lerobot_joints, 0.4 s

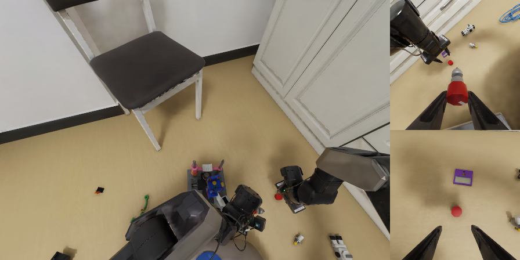R joints 2 151 -62 -33 -13 69, 305 -359 98, 8 -21 -97, -93 -37 0, 48. L joints -54 161 -100 -23 6 71, 251 -165 197, 17 -57 -80, -89 27 -38, 30. Camera 230 40 823, 51 0 -86, -1 -100 0
{"right_j1.pos": 2.0, "right_j2.pos": 150.7, "right_j3.pos": -61.7, "right_j4.pos": -33.2, "right_j5.pos": -13.3, "right_j6.pos": 68.7, "right_grip.pos": 50, "left_j1.pos": -53.9, "left_j2.pos": 160.7, "left_j3.pos": -100.0, "left_j4.pos": -22.9, "left_j5.pos": 5.7, "left_j6.pos": 70.7, "left_grip.pos": 31}

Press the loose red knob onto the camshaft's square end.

{"right_j1.pos": 1.4, "right_j2.pos": 154.8, "right_j3.pos": -65.5, "right_j4.pos": -33.6, "right_j5.pos": -14.0, "right_j6.pos": 68.0, "right_grip.pos": 51, "left_j1.pos": -54.0, "left_j2.pos": 160.2, "left_j3.pos": -99.8, "left_j4.pos": -23.2, "left_j5.pos": 5.8, "left_j6.pos": 70.6, "left_grip.pos": 15}
